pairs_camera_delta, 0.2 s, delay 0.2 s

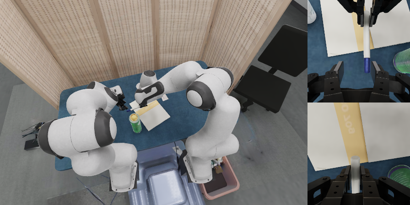R -96 19 1170, -22 58 78, 41 78 -47, 13. L -208 17 1114, 40 31 86, 40 79 -47, 42. Camera 1126, -2 -51 -86

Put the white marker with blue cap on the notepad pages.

R: position x=+45 y=+15 z=+4 rotation rx=+0.0 ry=-0.3 rz=+0.1 grip=-13 | L: position x=-19 y=-9 z=-52 rotation rx=-0.2 ry=-0.1 rz=+0.1 grip=+12
